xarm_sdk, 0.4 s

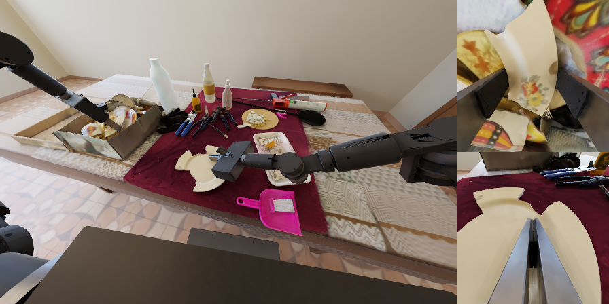R 467 125 22, 34 80 -49, 92 -39 0, 0. L 537 592 86, 29 -11 -95, -36 -93 0, 58. Base. Head 9 49. Camera 148 13 438, 65 9 -75, 14 -99 0
right.set_servo_cartesian([467.2, 124.9, 21.6, -180.0, -60.5, 66.8])
right.set_gripper_position(0)
left.set_servo_cartesian([537.1, 592.0, 85.6, -179.8, -18.2, -21.2])
left.set_gripper_position(570)
base.move(0.0, 0.0, 0.0)
head.move(8.5, 48.6)

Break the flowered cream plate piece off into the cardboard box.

right.set_servo_cartesian([466.0, 124.6, 19.9, -179.9, -59.9, 66.6])
left.set_servo_cartesian([536.8, 593.2, 85.6, -179.8, -18.3, -21.2])
left.set_gripper_position(670)
head.move(8.5, 48.5)
